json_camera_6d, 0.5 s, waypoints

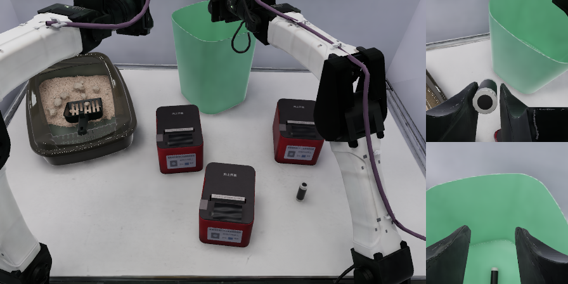R 18 -341 896, -40 -55 73, 91 -27 30, 47. L -150 -268 787, 26 -48 84, 96 16 -21, 18. Camera 699, 2 -69 -72
{"right": {"position": [0.018, -0.341, 0.896], "rotation": [-0.036, -0.787, -0.616, 0.914, -0.275, 0.298], "gripper": 0.047}, "left": {"position": [-0.150, -0.268, 0.787], "rotation": [0.040, -0.864, -0.501, 0.965, 0.164, -0.206], "gripper": 0.018}}

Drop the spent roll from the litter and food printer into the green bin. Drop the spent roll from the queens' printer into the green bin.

{"right": {"position": [0.050, -0.326, 0.817], "rotation": [-0.054, -0.806, -0.590, 0.911, -0.282, 0.301], "gripper": 0.047}, "left": {"position": [-0.095, -0.321, 0.810], "rotation": [0.023, -0.778, -0.627, 0.948, 0.217, -0.234], "gripper": 0.000}}
